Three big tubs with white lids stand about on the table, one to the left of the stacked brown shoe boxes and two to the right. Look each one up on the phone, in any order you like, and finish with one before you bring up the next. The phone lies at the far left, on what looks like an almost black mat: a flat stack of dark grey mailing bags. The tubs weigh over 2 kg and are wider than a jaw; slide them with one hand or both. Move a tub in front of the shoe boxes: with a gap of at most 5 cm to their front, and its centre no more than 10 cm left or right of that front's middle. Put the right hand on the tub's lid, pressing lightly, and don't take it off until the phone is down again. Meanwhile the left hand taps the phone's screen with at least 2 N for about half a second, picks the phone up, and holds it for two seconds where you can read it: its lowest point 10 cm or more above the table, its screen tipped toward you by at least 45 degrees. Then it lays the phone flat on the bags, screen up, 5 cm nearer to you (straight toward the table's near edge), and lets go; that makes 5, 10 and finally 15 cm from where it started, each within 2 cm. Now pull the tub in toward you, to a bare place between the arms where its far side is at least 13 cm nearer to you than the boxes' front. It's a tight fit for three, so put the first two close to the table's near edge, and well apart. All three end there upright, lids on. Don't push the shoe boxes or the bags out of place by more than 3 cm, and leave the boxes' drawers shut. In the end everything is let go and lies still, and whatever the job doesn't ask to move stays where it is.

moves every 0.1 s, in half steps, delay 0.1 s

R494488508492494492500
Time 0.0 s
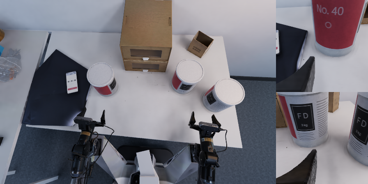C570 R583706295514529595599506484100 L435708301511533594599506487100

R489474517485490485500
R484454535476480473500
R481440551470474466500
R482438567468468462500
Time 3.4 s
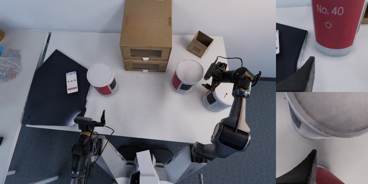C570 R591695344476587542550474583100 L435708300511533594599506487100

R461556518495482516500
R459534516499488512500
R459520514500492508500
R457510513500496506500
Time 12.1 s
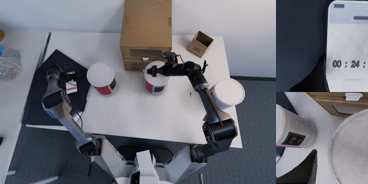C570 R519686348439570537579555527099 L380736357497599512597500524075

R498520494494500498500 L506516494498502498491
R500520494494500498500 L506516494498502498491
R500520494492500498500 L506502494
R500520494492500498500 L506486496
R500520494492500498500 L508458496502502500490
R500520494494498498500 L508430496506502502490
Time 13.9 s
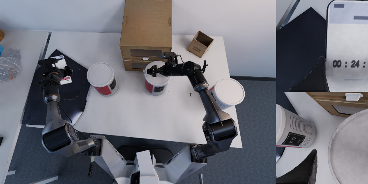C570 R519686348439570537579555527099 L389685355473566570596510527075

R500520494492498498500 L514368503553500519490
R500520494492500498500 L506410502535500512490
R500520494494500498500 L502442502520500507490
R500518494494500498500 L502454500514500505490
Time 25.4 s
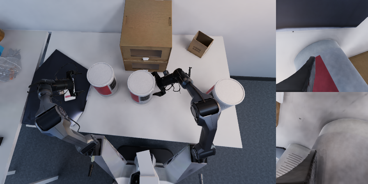C570 R511727340435576503540538416100 L408713346548576543487457589099

R399470414502470506500
R403472410500470506500
R404472405500470506500
R406470403500470506500
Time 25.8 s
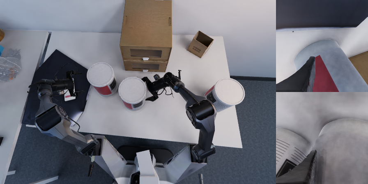C570 R498727330435576497548538421100 L408713346548576543487457589099

R412472399500470506500
R414472397498470504500
R418472395498470504500
R420472393498470504500
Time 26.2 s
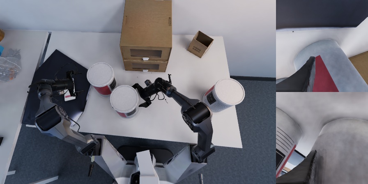C570 R487726319436576490556537426100 L408713346548576543487457589099

R426472392500470506500
R430470394500470506500
R440472403500472506500
R449472411500476504500
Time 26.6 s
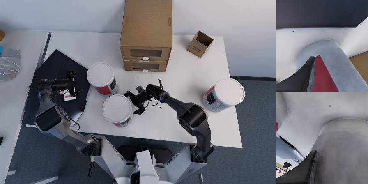C570 R477726307437576483563537432100 L408713346548576543487457589099

R464472434500480506500
R475474455500486504500
R502468500502490506500
R524462537504494506500
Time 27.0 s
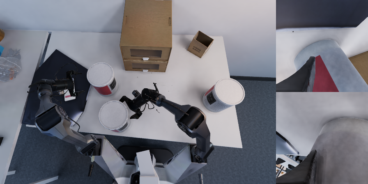C570 R474726300438576480566537435100 L408713346548576544487457589099

R539446554508496506500
R546430569512502507500
R548404569519508509500
R548380563523510511500
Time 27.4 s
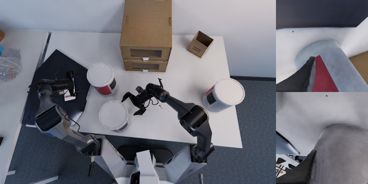C570 R480723307438576480567537435100 L408713346548576544487457589099

R550364559525514513500
R556356559525516513500
R560352561525518513500
R562352558525518513500
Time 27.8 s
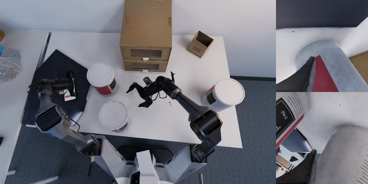C570 R489706316434575493560546435100 L408713346548576544487457589099

R565352556525520513500
R567352552525520511500
R546392533519514509500
R523430515512506505500
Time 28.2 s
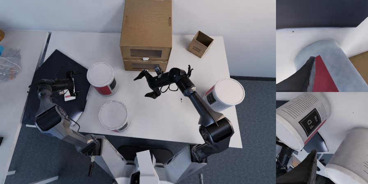C570 R499687326430571508550556434100 L408713346548576544487457589099

R508458504508502504500
R502466502508500504500
R502468504508500504500
R502466504508500504500
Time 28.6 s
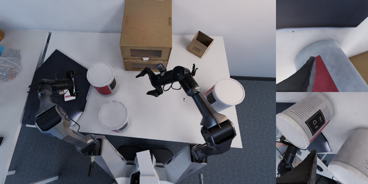C570 R501684326430571510549557434100 L408713346548576544487457589099

R502470502508500504500
R502480502
R502492500
hold
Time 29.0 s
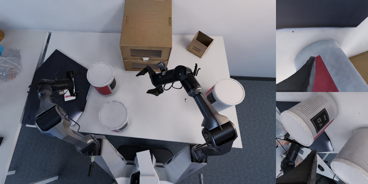C570 R501680327429569512548560436100 L408713346548576544487457589099

hold
hold
hold
L516510503
L532518504498502498500
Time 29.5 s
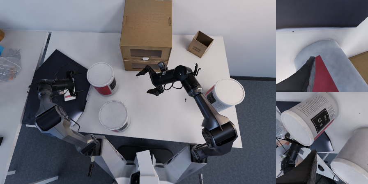C570 R501680327429569512548560436100 L408714346548576543487457589099

L554530505498504496500
L569534508498506494500
L567532508498506496500
L559526509498504496500
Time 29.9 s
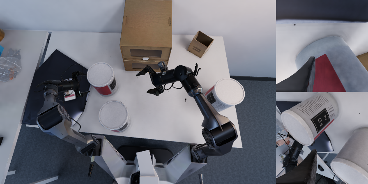C570 R501680327429569512548561437100 L416718347550576541487459590099

L548518505
L542512504
L538506502500502498500
L538500502500502496500
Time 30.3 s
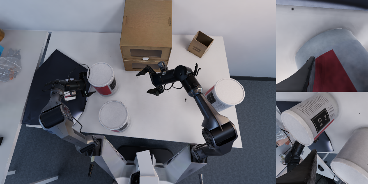C570 R501680327429569512548561437100 L424721347552576540488460591099

L548496501
L558494501500502496500
L580492497500506496500
L602492496498508494500
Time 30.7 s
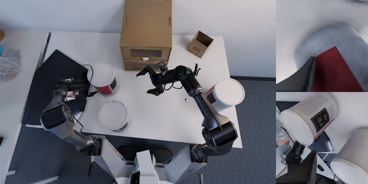C570 R501680327429569512548560436100 L428722348550576541487460591100

L620492495498508492500
L626492493498510492500
L626492489498510492500
L624492489498508494500
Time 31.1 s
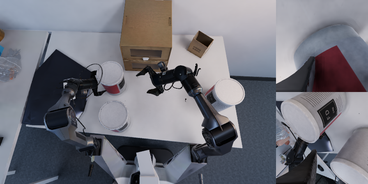C570 R501680327429569512548560436100 L442722349550576541488460591100

L622492489498508494500
L620492489498506494500
L616492489498506494500
L609492488498506496500
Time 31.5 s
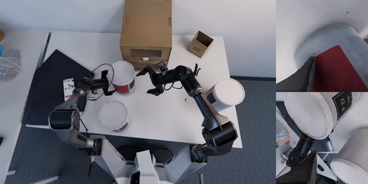C570 R501680327429569512548560436100 L458722349550576540488460591100

L595492488498506496500
L584492489498508496500
L556494493500508496500
L532494494500508498500
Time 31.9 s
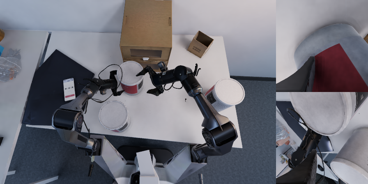C570 R501680327429569512548560436100 L470721349551576540487461591100

L484492497502508502500
L446490499502508504500
L418490497505516512482
L404488496509522517482
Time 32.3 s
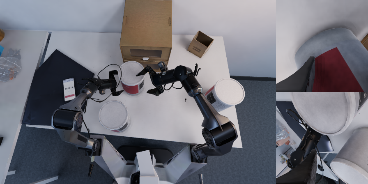C570 R501680327429569512548560436100 L466721349551576539488461591096

L399490494510534527469
L396490496512544533476
R491496517498510498500 L390490496512550537470
R484494531498518496500 L383494495510552541480
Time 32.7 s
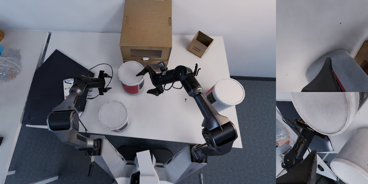C570 R501680327429569512548560436100 L449720348546581535509456589056

R467488558498534494500 L381500493506552542473
R457488583500548492500 L381502491505552544481
R450490597500556494500 L379502491503552544476
R450490601502560496500 L379500493503552544484
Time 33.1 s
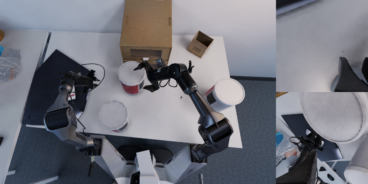C570 R496678335435572523538557427100 L429719348535589529543457580020

R452496597504558498500 L377500493502550542486
R453502591504556500500 L375500493502550542493
R464516574506546500500 L375498493500550542500
R469526560506536502500 L376496495501550544500
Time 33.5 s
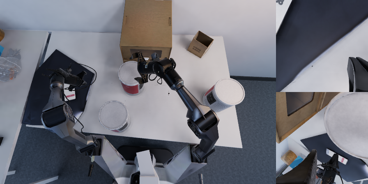C570 R488678349447574541516556419100 L409719347521595524571468563000

R478536539506522502500 L376494495498550542500
R486538527506512502500 L378494495498550542500
R491538515506506502500 L384492497496548540500
R493540510504502502500 L388492497496544538500
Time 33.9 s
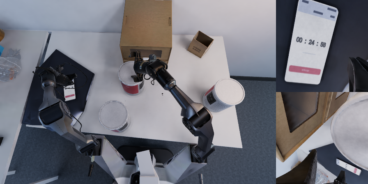C570 R486683354452574548506557418100 L389718347505598521590486541000

R494534506 L426494496497530524500
R494534502 L460498498497516512500
R496534500498500494500 L486500501498506506500
R496536500498500494500 L494500502
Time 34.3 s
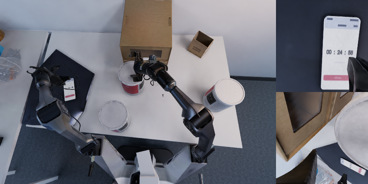C570 R485683355451570551503560420100 L379717346497598520597497526000

R496536500498500494500 L496500502
R498536500498500494500 L496498502
R500534500496500492500 L496498502
R500534500496498492500 L496498502
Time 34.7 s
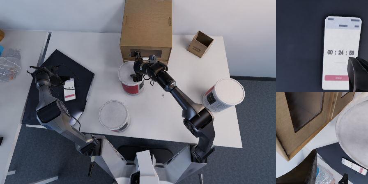C570 R485683356450570552502561421100 L378717346496598520597498525000

R500534500496498492500
R500532500496498492500
R500532500496498492500
R498532500496498492500
R500532500496498492500 L502518496494500498500
R500532498496498492500 L504534492488502497500
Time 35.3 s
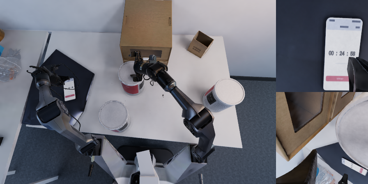C570 R485683356450570552502561421099 L378717346496598519597499525000

R500532500496498492500 L505558488478502493500
R500532500496498492500 L507574484469502492500
R500532500496498492500 L507568486478502493500
R498532498496498492500 L507556490488502497500
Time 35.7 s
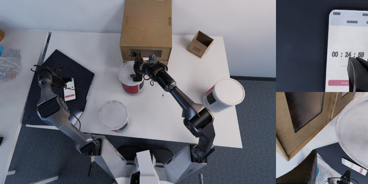C570 R485683356450570552502561421099 L378727345499600508597499525000

R498532498496498492500 L504544496
R500532500496498492500 L504546498
R500532500496498492500 L502546498
R500532500496498492500 L502544498
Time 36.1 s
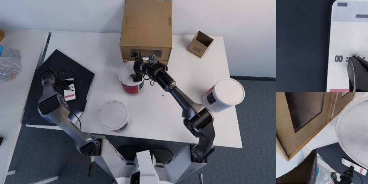C570 R485683356450570552502561421099 L378734344500600505597499524000

R500532500496498492500 L504536498
R500532500496498492500 L506536494
R500532500496498492500 L508536492
R498532498496498492500 L509536489494500496500
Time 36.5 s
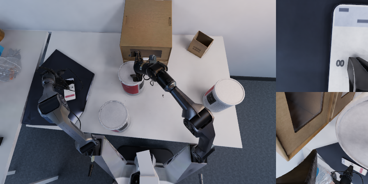C570 R485683356450570552502561421099 L377734345498600507597500524000

R498532500496498492500 L509516489494500496500
R500532500496498492500 L509496489494500496500
R500532500496498492500 L509478489494500496500
R500532500496498492500 L508458492
R500532500496498492500 L506462494498502498540
R500532500496498492500 L504468498500502500540
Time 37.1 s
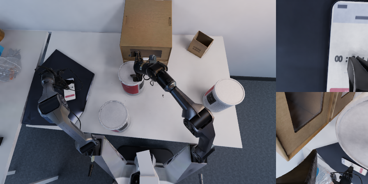C570 R485683356450570552502561421099 L378732344500600504597499525006

R500532500496498492500 L502480498500500500540
R498532498496498492500 L502488498500500500540
R498532498496498492500 L502494498502500500540
R500532500496498492500 L502498498502500502539
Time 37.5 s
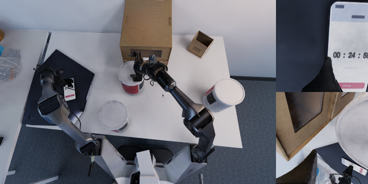C570 R485683356450570552502561421099 L378730344500600504597499524069

R500532500496500492500 L502510498502500502522
R500532500496498492500 L504522498500500500508
R500532500496498492500 L502530500
R500532500496498492500 L502536500
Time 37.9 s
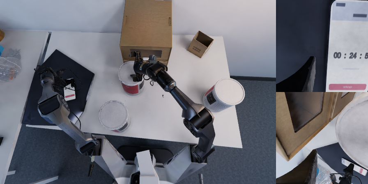C570 R485683356451570552502561421099 L378731344500600504597499525099

R500532500496498492500 L504538498
R500532500496498492500 L504536498
R500532500496498492500 L504526498
R498532500496498492500 L504516500
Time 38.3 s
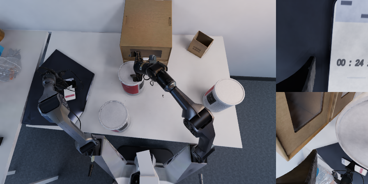C570 R485683356451570552502561421099 L378736344500600504597499525099

R498532498496498492500 L506516496500502500465
R500532500496498492500 L506516496500502498465
R500532500496498492500 L508516494498502498479
R500532500496498492500 L508516492498500498490
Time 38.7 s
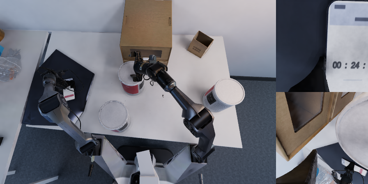C570 R485683356451570552502561421099 L378736345499600505597500524075

R500532500496498492500 L508516492498500498491
R500532500496498492500 L508514492498500498491
R500532500496498492500 L506500494
R500532500496498492500 L506486494
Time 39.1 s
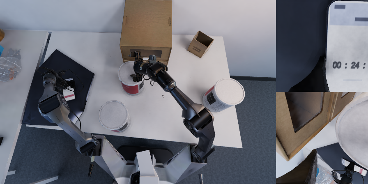C570 R485683356451570552502561421099 L378736345498600506597500524075

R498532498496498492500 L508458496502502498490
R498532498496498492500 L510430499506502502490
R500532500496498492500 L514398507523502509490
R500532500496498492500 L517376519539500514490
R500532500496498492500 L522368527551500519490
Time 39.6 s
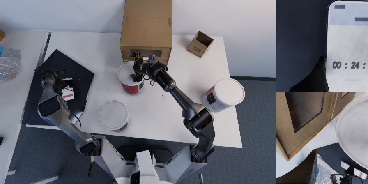C570 R485683356451570552502561421099 L379728343497600509597501524075

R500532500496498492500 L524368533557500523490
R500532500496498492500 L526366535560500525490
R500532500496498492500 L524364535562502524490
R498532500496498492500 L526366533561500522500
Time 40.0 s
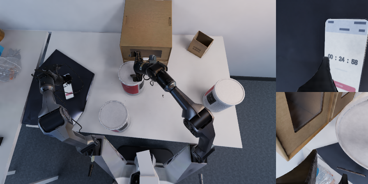C570 R485683356451570552502561421099 L383708347485592536597506524066

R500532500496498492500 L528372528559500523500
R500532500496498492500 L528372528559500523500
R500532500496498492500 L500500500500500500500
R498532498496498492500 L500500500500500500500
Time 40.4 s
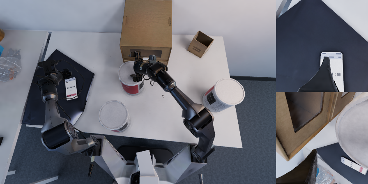C570 R485683356451570552502561421099 L387691352476576561596510526065

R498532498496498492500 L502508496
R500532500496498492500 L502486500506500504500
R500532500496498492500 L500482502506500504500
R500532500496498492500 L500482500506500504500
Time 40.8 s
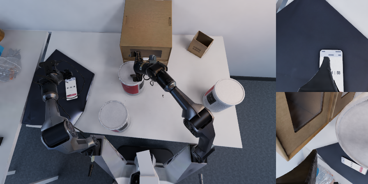C570 R485683356451570552502561421099 L387694351477578558596509526065

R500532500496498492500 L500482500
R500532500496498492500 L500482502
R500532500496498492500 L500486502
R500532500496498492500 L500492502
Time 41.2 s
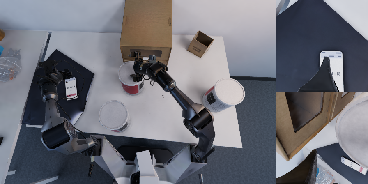C570 R485683356451570552502561421099 L387692351476577559596510526065

R500532500496498492500 L500496500
R498532498496498492500
R498532498496498492500
R500532500496498494500
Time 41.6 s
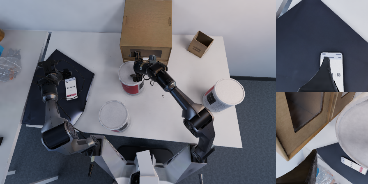C570 R485683356451570552502561421099 L387691351476576560596510526065

R500532500496498492500
R500532500496498492500 L498514498492500496481
R498532498496498492500 L494526498486500493481
R500532500496498492500 L486552495473500486461
R500532500496498492500 L480576493461500480469
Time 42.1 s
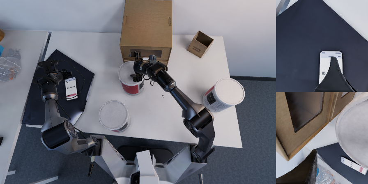C570 R485683356451570552502561421099 L386693351477578558596509526040

R500532500496498492500 L475590487455498479468
R500532500496498492500 L479594485453498477482
R500532500496498492500 L479592483453498477500
R500532500496498492500 L477588481455500477500
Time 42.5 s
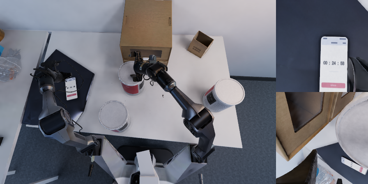C570 R485683356451570552502561421099 L383706351487591538597504525000

R498532498496498492500 L483560485467500484500
R498532498496498492500 L491532486481500491500
R500532500496498492500 L496512492492502496500
R500532500496498492500 L496506494
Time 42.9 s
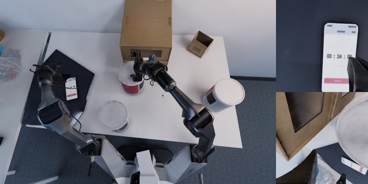C570 R485683356451570552502561421099 L381715349494597524597500526000

R500532500496498492500 L496504494
R500532500496498492500 L496506494
R500532500496498494500 L498506496
R500532500496498492500 L500504498
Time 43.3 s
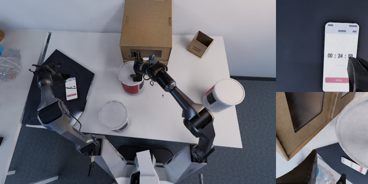C570 R485683356451570552502561421099 L381715349494597523597500525000

R498532498496498492500 L500502498
R498532498496498492500
R500532500496498492500
R500532500496498492500
